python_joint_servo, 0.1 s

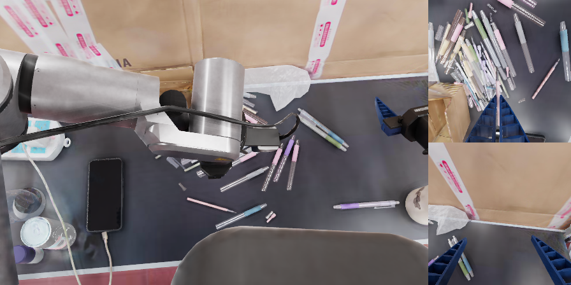R joints -2 -28 -25 -126 132 -72 75, 440 -325 163, 79 20 -58, 26 -97 3, 101. L joints -97 40 -88 -107 -97 -73 -99, 336 38 93, 12 1 -99, -98 -14 -12, 4. Camera 131 22 797, 30 1 -95, 4 -100 0
right.servo_j([-0.039, -0.490, -0.439, -2.204, 2.312, -1.259, 1.302])
right.gripper.move(0.101)
left.servo_j([-1.689, 0.702, -1.533, -1.875, -1.701, -1.269, -1.728])
left.gripper.move(0.004)

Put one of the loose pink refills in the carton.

left.servo_j([-1.702, 0.829, -1.563, -1.846, -1.725, -1.227, -1.579])
left.gripper.move(0.000)
